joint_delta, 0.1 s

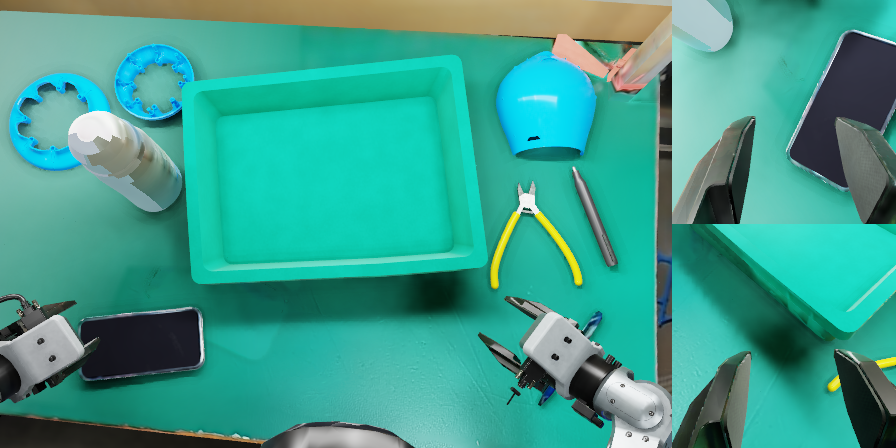R joints 8 -31 -25 -46 11 40 69, 201 -149 123, 50 68 -54, 81 -58 2, 45. L joints 33 61 52 -10 -17 4 -74, 172 330 122, 50 -34 -80, -81 -52 -28, 45. Camera 156 2 865, 20 5 -98, 5 -100 -4

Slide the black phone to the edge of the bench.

R490481543486481506493499 L499532486527524463507501
